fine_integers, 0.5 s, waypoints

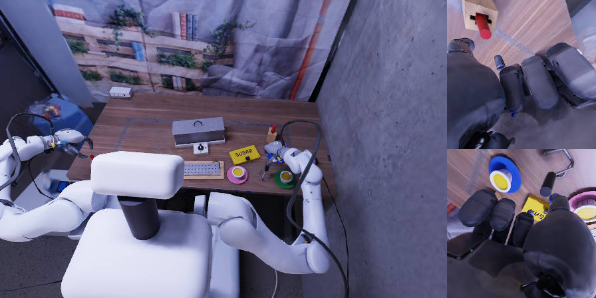R 437 -368 145, 8 -4 -100, -99 -12 -8, 40, tips -53 -139 241, -48 -186 240, -19 -135 144, 4 -133 147, 21 -137 140. L 378 535 169, 4 9 -100, 100 -8 3, 38, tips -83 142 217, -83 190 217, -35 142 114, -14 141 109, 7 145 107. Camera -238 -211 1100, 60 6 -80, 10 -100 0
43674,-36773,14520,-23219,20682,-1336,3965,-5289,-13913,24080,-4796,-18632,23999,-1882,-13518,14366,427,-13296,14654,2110,-13699,13984,37759,53473,16909,-22735,-21100,-1376,3844,-8317,14244,21719,-8259,19016,21737,-3505,14153,11355,-1370,14149,10945,723,14508,10704

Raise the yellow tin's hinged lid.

47723,-31227,15229,-14623,26416,-913,3797,-5258,-13979,24066,-4771,-18559,23984,-1883,-13520,14363,427,-13296,14654,2110,-13699,13984,37762,53475,16913,-22760,-21098,-1359,4016,-8309,14272,21716,-8255,19007,21736,-3507,14157,11348,-1369,14147,10949,723,14508,10704
